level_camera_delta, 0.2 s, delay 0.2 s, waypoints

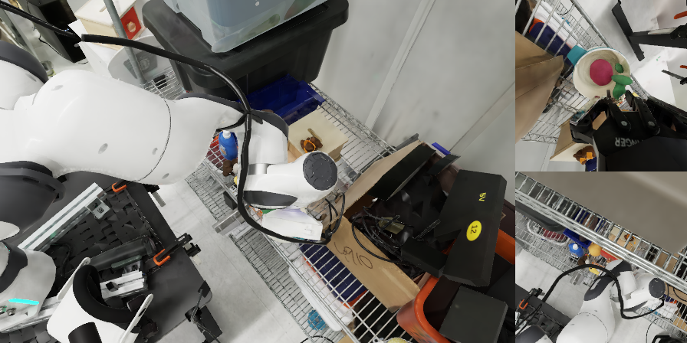R 49 773 361, -17 95 27, -98 -19 7, 39. Camera 855, 0 86 51, 100 0 0

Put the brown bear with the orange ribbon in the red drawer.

R541443547496547494502
